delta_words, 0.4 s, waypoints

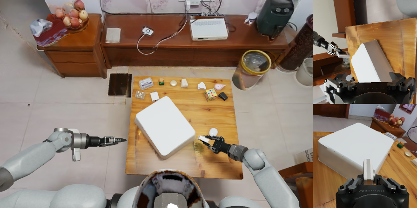R 266 1164 365, -64 57 52, 45 -28 85, 26. L -162 1090 322, 85 51 13, -52 85 9, 102. Camera 1298, 1 90 44, 100 -1 0

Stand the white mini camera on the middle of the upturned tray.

R left 6 up 35 away 3 tipaway 12 ccw 12 tipright 5 close 25 L right 0 open 1
